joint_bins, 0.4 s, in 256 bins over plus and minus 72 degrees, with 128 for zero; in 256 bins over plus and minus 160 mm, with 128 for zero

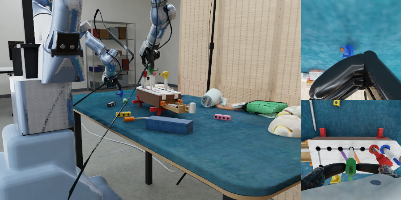R joints 98 -69 -17 -84 -92 44 7, 409 20 190, 1 -1 -100, 13 99 -1, 15, tips -5 98 111, -22 109 141, -25 79 89, -39 79 74, -58 82 68. L joints -49 -99 -39 -57 -19 83 30, 459 447 46, 66 -12 -74, 12 99 -6, 30, tips 3 95 122, 24 119 144, 24 77 86, 39 75 74, 56 75 66. Camera -234 -966 266, 54 82 -18, 84 -55 0

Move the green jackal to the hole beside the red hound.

127 127 128 129 128 128 127 0 128 128 128 128 128 128 128 128 128 128 128 128 128 128 128 128 128 128 128 128 128 128 92 128 128 128 128 128 128 128 128 128 128 128 128 128 128 128
